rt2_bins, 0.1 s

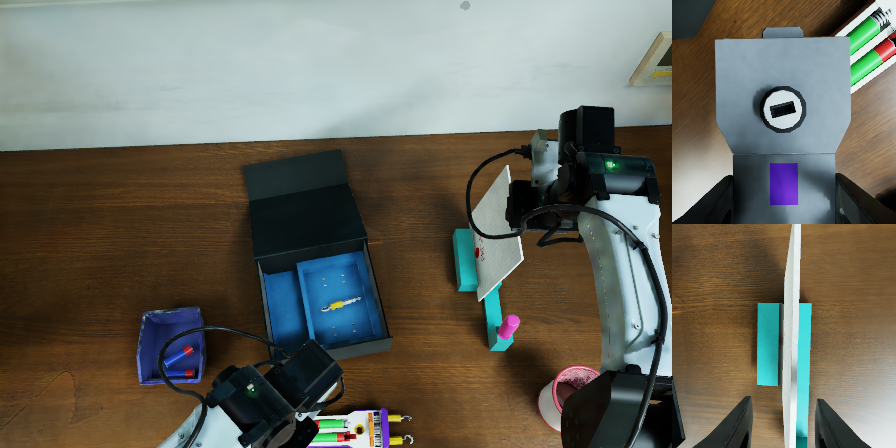R 453 -285 214, 36 10 -93, -4 -99 -12, 30. L 180 82 117, 8 2 -100, -66 -75 -7, 44. Camera 60 -7 941, 47 0 -88, -3 -100 -1

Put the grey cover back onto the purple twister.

0 128 128 128 128 128 128 180 129 121 124 123 128 101 174
